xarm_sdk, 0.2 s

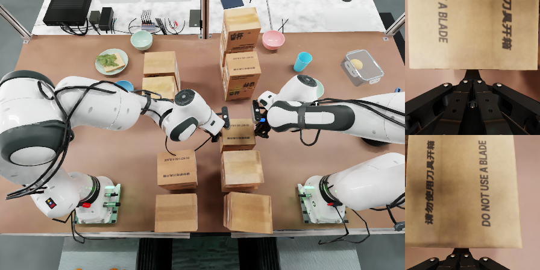R 247 -218 139, -16 28 -95, 99 2 -16, 0. L 244 -50 139, -2 -37 -93, -100 -3 3, 1. Camera -96 15 1025, 36 1 -93, 0 -100 -1
right.set_servo_cartesian([247.1, -217.9, 139.4, -170.5, -16.4, 88.6])
right.set_gripper_position(0)
left.set_servo_cartesian([244.1, -50.2, 138.6, 178.0, -21.8, -87.4])
left.set_gripper_position(5)

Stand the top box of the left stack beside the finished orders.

right.set_servo_cartesian([240.6, -184.4, 123.6, -170.0, -19.0, 89.6])
left.set_servo_cartesian([239.3, -74.0, 117.8, 178.1, -22.9, -87.0])
left.set_gripper_position(0)
